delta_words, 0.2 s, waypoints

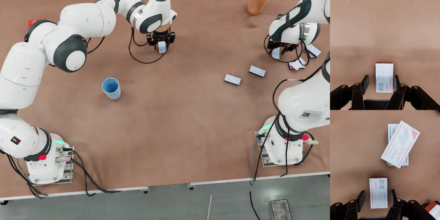R 562 1163 736, 0 100 1, 99 0 -16, 58. L -32 1163 773, -1 100 -1, 99 1 12, 59. Camera 1184, -1 94 34, 100 1 0

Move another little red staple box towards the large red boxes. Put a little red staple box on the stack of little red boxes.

R right 1 down 6 away 1 tipaway 0 close 1 L right 5 down 5 away 3 tipaway 0 close 1
